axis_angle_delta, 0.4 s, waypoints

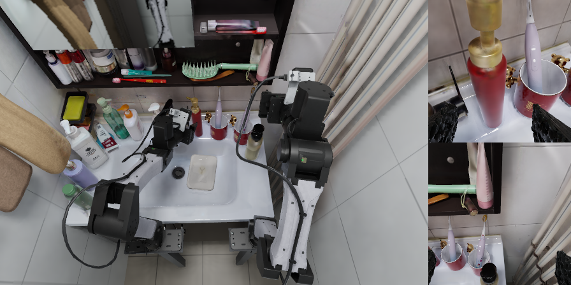R 265 -222 483, 93 -8 -37, -9 -100 0, 94. L 407 60 185, 82 -41 -39, -45 -89 -1, 57. Camera -160 -32 946, 53 -1 -85, -2 -100 -1

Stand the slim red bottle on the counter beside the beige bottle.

right rotation: -0.15 -0.99 0.01 0.1
left position: 1.5 0.3 2.4; rotation: -0.31 -0.80 -0.51 5.8; gripper: 5.7
